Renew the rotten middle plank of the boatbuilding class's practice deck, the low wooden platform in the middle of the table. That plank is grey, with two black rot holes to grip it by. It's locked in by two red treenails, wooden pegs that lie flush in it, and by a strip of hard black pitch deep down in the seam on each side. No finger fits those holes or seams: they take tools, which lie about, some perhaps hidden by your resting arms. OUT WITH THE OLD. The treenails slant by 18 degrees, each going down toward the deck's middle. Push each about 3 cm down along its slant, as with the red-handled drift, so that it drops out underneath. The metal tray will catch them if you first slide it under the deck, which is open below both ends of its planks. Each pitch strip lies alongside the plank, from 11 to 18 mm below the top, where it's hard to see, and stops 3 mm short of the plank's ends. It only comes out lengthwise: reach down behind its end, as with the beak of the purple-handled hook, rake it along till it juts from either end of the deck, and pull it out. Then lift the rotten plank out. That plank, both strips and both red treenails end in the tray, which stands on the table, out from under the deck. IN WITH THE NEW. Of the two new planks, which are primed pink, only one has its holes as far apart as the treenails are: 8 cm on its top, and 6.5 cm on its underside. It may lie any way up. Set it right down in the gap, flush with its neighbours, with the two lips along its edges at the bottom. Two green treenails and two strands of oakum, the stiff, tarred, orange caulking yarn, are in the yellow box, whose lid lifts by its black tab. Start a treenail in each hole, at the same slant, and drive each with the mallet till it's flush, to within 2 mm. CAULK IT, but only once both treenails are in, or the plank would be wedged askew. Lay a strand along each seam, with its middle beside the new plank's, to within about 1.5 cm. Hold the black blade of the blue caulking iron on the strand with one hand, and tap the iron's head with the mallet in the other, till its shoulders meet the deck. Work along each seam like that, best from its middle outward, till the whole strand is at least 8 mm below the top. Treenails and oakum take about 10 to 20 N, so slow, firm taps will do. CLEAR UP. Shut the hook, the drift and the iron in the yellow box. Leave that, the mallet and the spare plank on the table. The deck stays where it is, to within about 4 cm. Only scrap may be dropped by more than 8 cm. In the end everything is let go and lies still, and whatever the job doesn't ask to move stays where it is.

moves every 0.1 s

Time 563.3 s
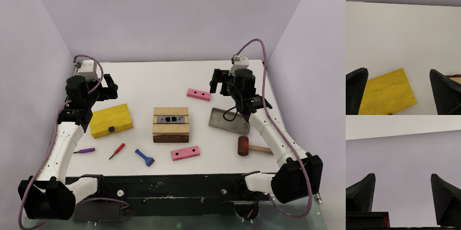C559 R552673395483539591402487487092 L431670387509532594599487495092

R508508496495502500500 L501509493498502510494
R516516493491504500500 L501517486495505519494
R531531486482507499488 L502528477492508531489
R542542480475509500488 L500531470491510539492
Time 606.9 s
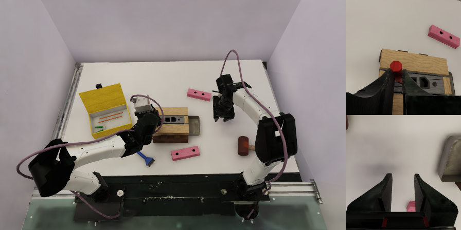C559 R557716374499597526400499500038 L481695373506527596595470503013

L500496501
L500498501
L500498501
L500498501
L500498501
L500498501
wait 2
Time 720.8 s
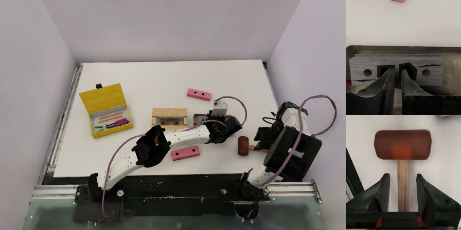C559 R598723344498600491518509598045 L549725379500547588600503498012

L509500492500502496490
L508499492499502497490
L507499491
L506498491
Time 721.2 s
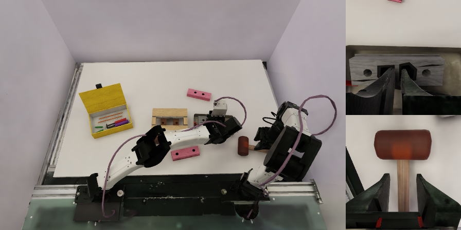C559 R598723344498600491518509598045 L549725379501546589600501498012

L506498491
L506499491499502499514
L505498493499502499510
L503498495499501499509
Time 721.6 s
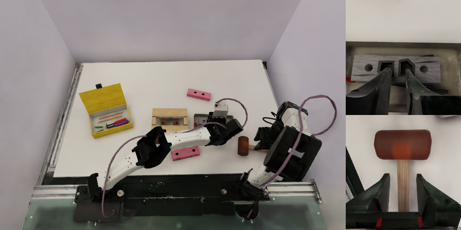C559 R598723344498600491518509598045 L551725377503546589600501497022

L501498498
hold
hold
hold
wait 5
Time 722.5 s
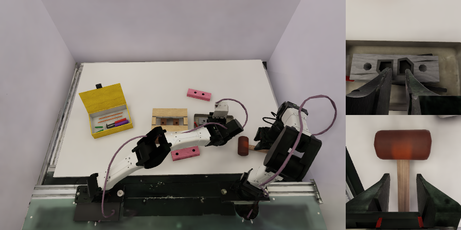C559 R598723344498600491518509598045 L551725377503547588600500497021

hold
hold
hold
L500499502
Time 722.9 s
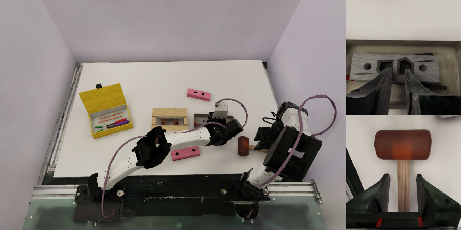C559 R598723344498600491518509598045 L551725376503548588600500496021

L500499502
L500499502
hold
L500485500
L500473500
L493462490497509501504
L487455480495516501500
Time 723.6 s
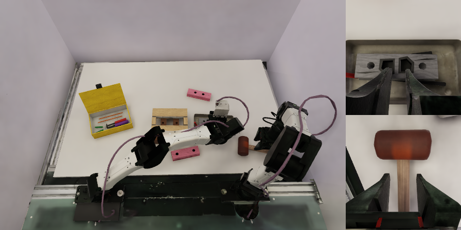C559 R598723344498600491518509598045 L549722374505551586600503493023

L477457466490527502510
L478459459488533500507
L480469456487538500511
L483479453486541501507
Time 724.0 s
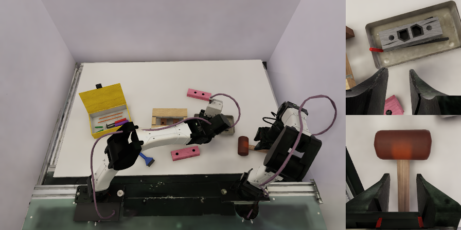C559 R598723344498600491518509598045 L539708360526563573593502464035

L482488452485542502511
L479490452484543503507
L476491453485543504511
L472492451485544505507
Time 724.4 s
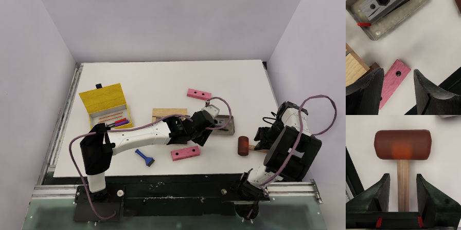C559 R598723344498600491518509598045 L531702346549574547573495432047

L468499451486545506512
L465506450487546506508
L465526466494541505509
L468542481501537503500
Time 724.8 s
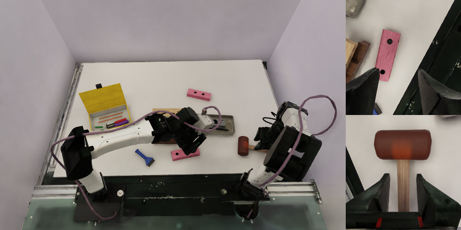C559 R598723344498600491518509598045 L520702333557580518543489411059

L478554500507527500500
L492554515513519496500
L506541520513513492500
L514532520513509490500
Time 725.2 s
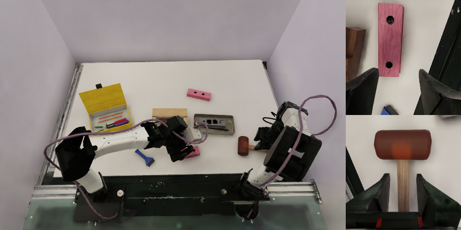C559 R598723344498600491518509598045 L512718333556582512528495404060

L516518517509506491500
L514514513506504493500
L510510510504503495500
L507509507503502497500
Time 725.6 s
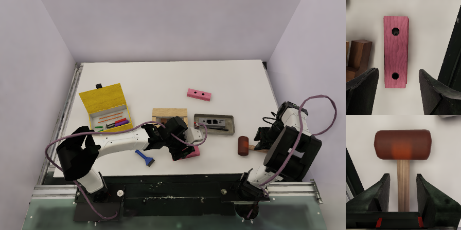C559 R598723344498600491518509598045 L515719336561578515525499403060

L504511505502502498500
L503512504
L502511504
L503507503
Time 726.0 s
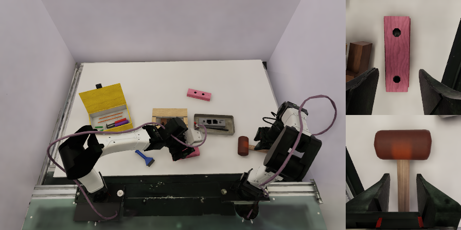C559 R598723344498600491518509598045 L515722336561578515523500403060

L503501502
L503498501
L501498500
hold
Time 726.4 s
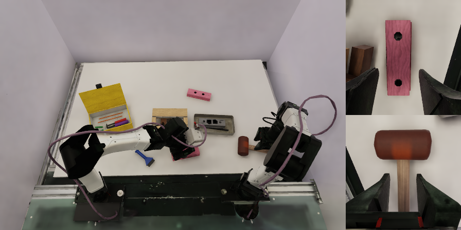C559 R598723344498600491518509598045 L516722337563576515523500403060

hold
hold
L498509499499499501495
L498518499499499501495
L498524500
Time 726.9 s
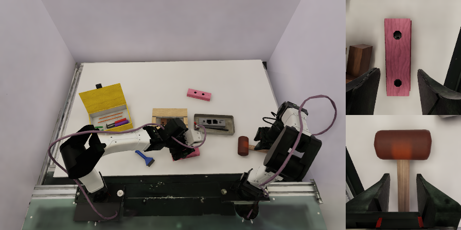C559 R598723344498600491518509598045 L515725337562577515523500403056

L500526500
L502519502
L504510503
L505503503
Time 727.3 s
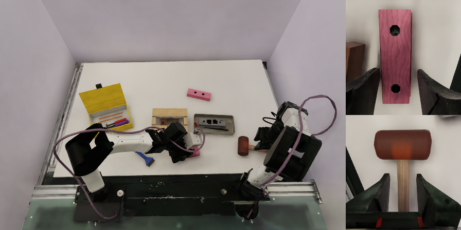C559 R598723344498600491518509598045 L514731336561578514523500403056

L504501503
L502501502
L500502501
L500503501
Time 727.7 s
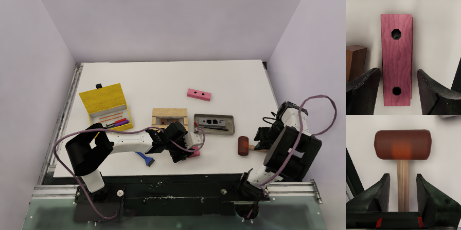C559 R598723344498600491518509598045 L515730337562577515523500403056

L499503500
L500502500499500500460
L500501500500500500460
L500501501500500500460
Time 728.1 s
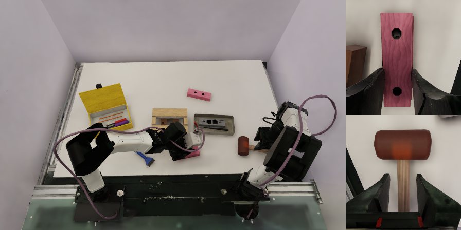C559 R598723344498600491518509598045 L515731337562577514523500403039

L500500500500500500461
L500500500500500500461
L500500500500500500461
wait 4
R499510498 L500486500
R499521497500501500500 L500472500
R499530496 L504449498503502498490
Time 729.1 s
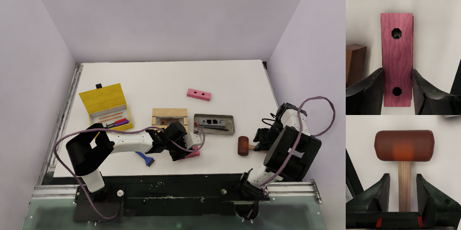C559 R597726343498599490518510598045 L514730336561578514523499403040

R500533498 L508426497507504496490
R502527502 L507405505512505492490
R504521505 L502395512515505491490
R504512505 L478425529508500499490
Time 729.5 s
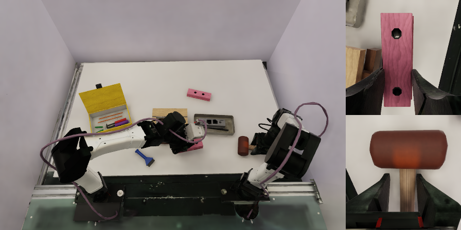C559 R597733342498599490518510598045 L516707339567572518520505402040

R504508504 L457458543500495507490
R502505502 L444490558493497511490
R501505500 L444505560489504511490
R500504499 L464504549491517504490
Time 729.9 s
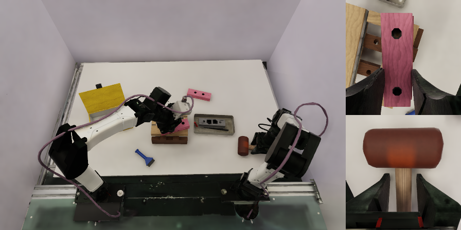C559 R597733343499600492519509598045 L500704360559578520529503404040

R500504499 L482495540495527496490
R500504499499501501460 L496492524499529491490
R500503499499501501460 L503493515502526489490
R500501499499500500466 L506497502502520491490
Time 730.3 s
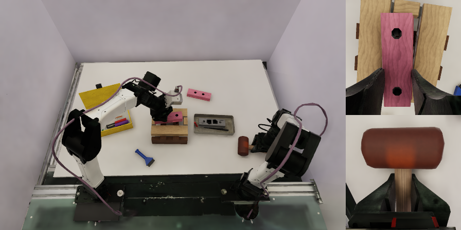C559 R597734343498600491519509598025 L495707371564577506511499401040

R500501499499500500475 L508500496501514493490
R500501499499500500475 L508495495501509495490
R500501499499500500475 L507492495501506496490
L506491496500504496490
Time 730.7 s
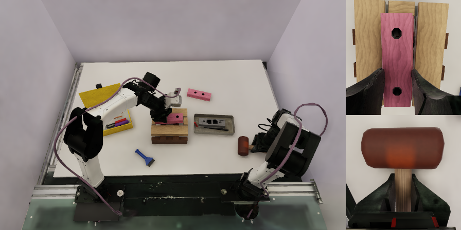C559 R597734343498600491519509598025 L495709371566575502504499400040

L505492496500504497490
L505492496500503497490
L505492496500503497490
L504492496500502497490
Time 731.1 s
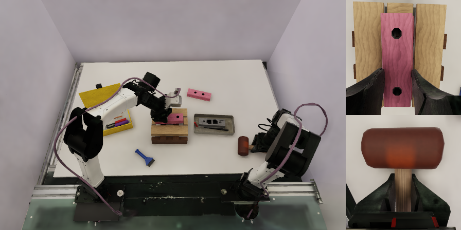C559 R597734343498600491519509598025 L496708371567574501502499400040

L504493497
L503494498
L502494499
L501495499
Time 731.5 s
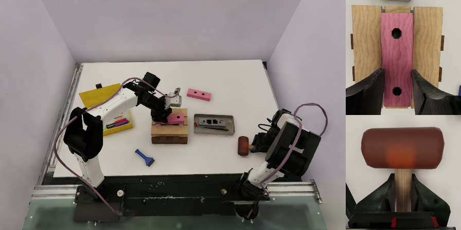C559 R597734343498600491519509598025 L496708370568573500502498400040

L501495500
L500495500
L500495500
L500495500
L500495500
L500496501
L500497501
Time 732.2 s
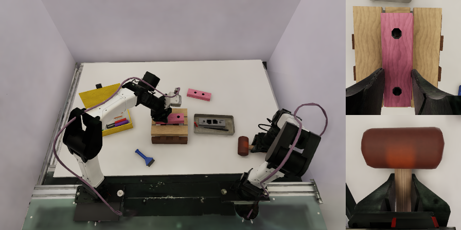C559 R597734343498600491519509598025 L496707370569573500501499400040

hold
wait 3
R499487499 L499503501500501499490
R499472500500500500490 L499505501500501498490
R492460512510495501490 L499505500
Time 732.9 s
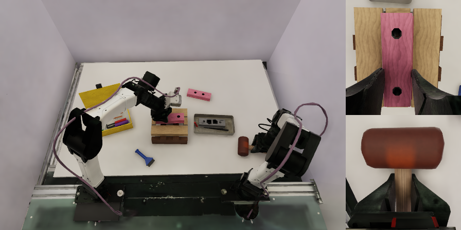C559 R597733342498599490519511598025 L497706370569573500501499400040

R485449526521491501490 L500505499
R477447541534487501490 L499507500
R469448550542482502490 L499508500
R465453551547480504490 L499510500
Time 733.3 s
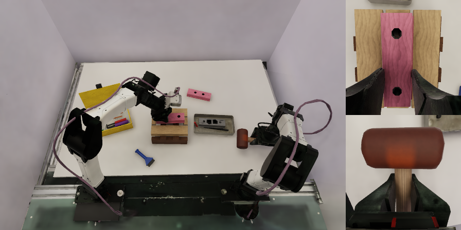C559 R593722350498599513511487599025 L497706370569572500501500400040

R464459549549479506490 L498511499
R465459545550478507490 L498513499
R466454546552477507490 L497515498
R466449546555476507490 L497515497
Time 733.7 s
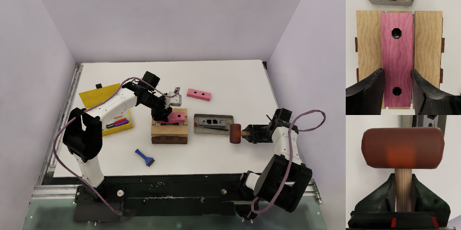C559 R584718357486588545500454589025 L497706371570572501501501400040

R465445545557476508490 L497514497
R463442541558475508490 L497513498
R462438539559474508490 L497512498
R465436535557475507490 L497512497
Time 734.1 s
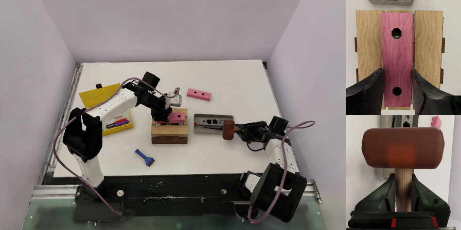C559 R575715363469564570495425566025 L497707371570571501500501400040

R468433531555477506490 L497512497
R470433526551478505490 L497511498
R471436522548479505490 L498506500
R474440517543481504490 L499503501
